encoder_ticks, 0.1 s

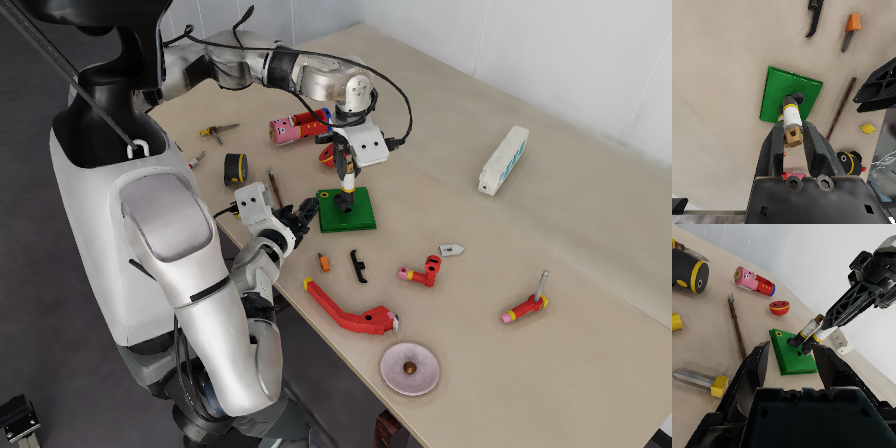R joints -9 -38 56 -34 -9 21 -23, 237 13 68, 80 58 -15, 56 -61 56, 49. L joints -107 16 -92 37 -23 41 -79, 332 10 97, 0 1 -100, -98 22 0, 19. Camera -66 -547 624, 40 61 -69, 83 -56 0
1948,1619,2682,1660,1941,2284,1784,49,828,2233,996,2464,1792,2513,1153,19

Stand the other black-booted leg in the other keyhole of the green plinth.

1948,1619,2682,1660,1941,2284,1784,50,839,2224,991,2483,1795,2506,1156,7
